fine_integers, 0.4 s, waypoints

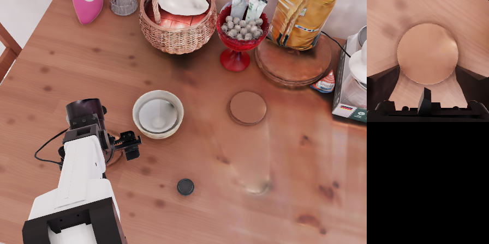R 384 223 18, 27 15 -95, 51 -86 1, 81. Camera 139 -14 766, 44 10 -89, 23 -97 0
38425,22337,1810,-29236,-8116,-4703,8140

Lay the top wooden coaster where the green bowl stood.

38643,22738,1451,-29049,-8026,-4916,6032
